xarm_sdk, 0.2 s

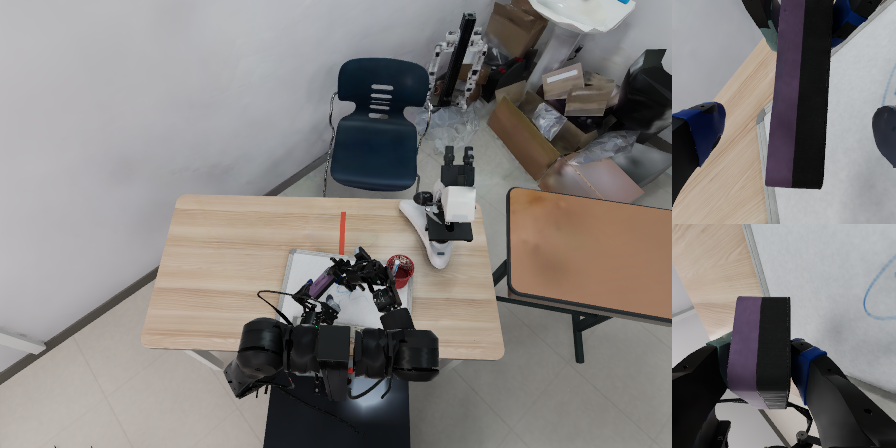R 303 40 126, 19 70 -69, -30 -63 -72, 26. L 262 70 116, 96 -15 -23, -27 -66 -70, 86. Camera -166 -7 1316, 49 3 -87, 6 -100 0
right.set_servo_cartesian([303.5, 40.2, 126.1, -133.8, 5.0, -20.4])
right.set_gripper_position(221)
left.set_servo_cartesian([261.7, 69.9, 115.8, -107.9, -42.5, -86.6])
left.set_gripper_position(733)

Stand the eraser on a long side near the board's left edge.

right.set_servo_cartesian([304.3, 42.3, 126.0, -134.4, 4.9, -20.1])
right.set_gripper_position(0)
left.set_servo_cartesian([261.5, 72.6, 113.8, -107.7, -42.0, -86.4])
left.set_gripper_position(744)
